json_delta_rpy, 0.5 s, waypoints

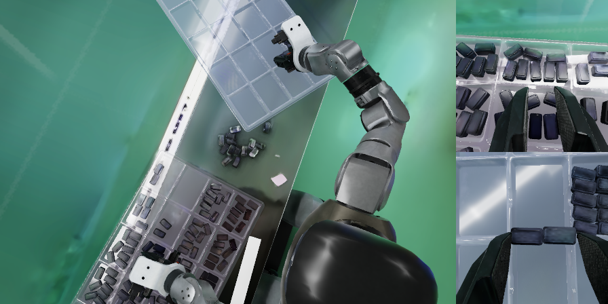R 190 -446 71, 47 -34 -82, -61 -79 -1, 53. L 323 127 79, 80 -4 -60, -5 -100 -1, 20. Camera 169 2 881, 8 -20 -98, -93 -36 0

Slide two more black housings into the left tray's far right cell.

{"right": {"position": {"x": 61.1, "y": 59.5, "z": 6.5}, "rotation": {"roll": -1.8, "pitch": -1.4, "yaw": 6.6}, "grip": 0.56}, "left": {"position": {"x": -9.0, "y": 19.7, "z": 15.2}, "rotation": {"roll": -1.4, "pitch": -3.7, "yaw": 0.1}, "grip": 0.23}}
